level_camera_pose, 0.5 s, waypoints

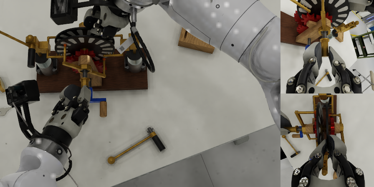R -91 726 377, -49 87 -2, -4 0 100, 4. L -118 777 261, 33 34 88, 72 -70 0, 16. Camera 925, 0 95 31, 100 0 0
R477681344451587498496500600004 L470694315533534588572430500016

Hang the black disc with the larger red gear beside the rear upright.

R477681344451587498496500600000 L470694319533534588571430500000
